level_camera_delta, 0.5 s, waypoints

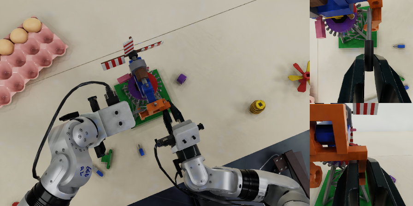R 27 697 196, -39 0 92, 92 0 39, 8. L -81 656 154, 40 83 39, 36 25 -90, 10. Camera 829, 0 96 28, 100 0 0

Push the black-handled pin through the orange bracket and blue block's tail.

R497499507500500500492 L500500500500500500490
